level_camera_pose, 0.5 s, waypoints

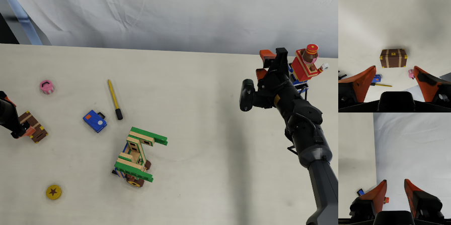R 235 691 494, -16 35 92, 1 -93 36, 47. L -443 895 438, 17 96 20, -67 -4 74, 99. Camera 989, 0 89 46, 100 0 0
R559673373484535592501407536047 L389724359517596520433496574099

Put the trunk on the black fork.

R559673373484535592501407536046 L389729359518597518431499572100
